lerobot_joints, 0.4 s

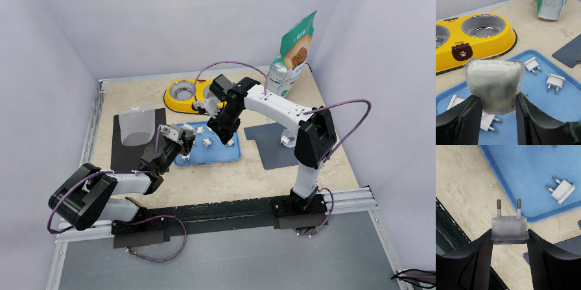R joints 40 102 92 -66 -18 -18, 247 -48 152, -2 37 -93, 86 -47 -21, 38. L joints -38 76 11 64 -2 0, 288 91 140, 81 -58 -2, -58 -81 0, 34. Camera -190 12 889, 49 -3 -87, -10 -99 -2
{"right_j1.pos": 40.1, "right_j2.pos": 102.5, "right_j3.pos": 91.7, "right_j4.pos": -65.5, "right_j5.pos": -17.8, "right_j6.pos": -18.0, "right_grip.pos": 44, "left_j1.pos": -37.6, "left_j2.pos": 76.0, "left_j3.pos": 11.1, "left_j4.pos": 64.3, "left_j5.pos": -1.7, "left_j6.pos": 0.3, "left_grip.pos": 40}

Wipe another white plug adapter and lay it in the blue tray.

{"right_j1.pos": 47.8, "right_j2.pos": 102.6, "right_j3.pos": 77.5, "right_j4.pos": -48.8, "right_j5.pos": 5.8, "right_j6.pos": 39.3, "right_grip.pos": 0, "left_j1.pos": -37.6, "left_j2.pos": 76.0, "left_j3.pos": 11.1, "left_j4.pos": 64.3, "left_j5.pos": -1.6, "left_j6.pos": 0.3, "left_grip.pos": 0}
